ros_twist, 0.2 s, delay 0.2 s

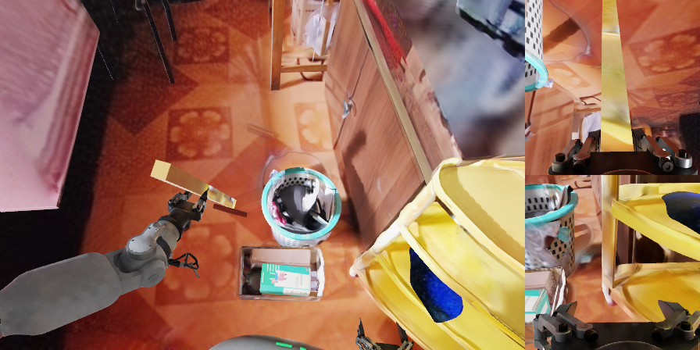R 307 -210 242, 82 13 -56, 15 -99 -1, 97. L 504 343 392, 88 -6 -46, 6 100 -1, 33. Camera 108 66 1246, 49 12 -86, 24 -97 0

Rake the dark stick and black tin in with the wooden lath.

right_twist: {linear: {x: 0.000, y: 0.000, z: 0.000}, angular: {x: 0.00, y: 0.00, z: 0.00}}
right_gripper: {position: 0.097}
left_twist: {linear: {x: -0.100, y: 0.006, z: 0.000}, angular: {x: 0.00, y: 0.00, z: 0.00}}
left_gripper: {position: 0.000}
